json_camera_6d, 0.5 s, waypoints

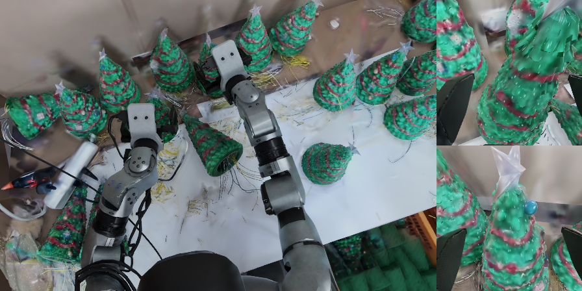R -10 -199 790, -44 -69 58, 88 -46 12, 82. L -143 -78 773, 0 -75 66, 100 0 0, 82. Camera 855, 0 -22 -97
{"right": {"position": [-0.010, -0.199, 0.790], "rotation": [-0.190, -0.560, -0.806, 0.879, -0.464, 0.115], "gripper": 0.082}, "left": {"position": [-0.143, -0.078, 0.773], "rotation": [-0.002, -0.663, -0.749, 1.000, 0.001, -0.004], "gripper": 0.082}}

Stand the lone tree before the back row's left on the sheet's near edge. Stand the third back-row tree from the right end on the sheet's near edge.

{"right": {"position": [-0.011, -0.201, 0.796], "rotation": [-0.195, -0.564, -0.802, 0.880, -0.462, 0.111], "gripper": 0.000}, "left": {"position": [-0.143, -0.083, 0.777], "rotation": [0.005, -0.659, -0.752, 1.000, 0.009, -0.001], "gripper": 0.000}}
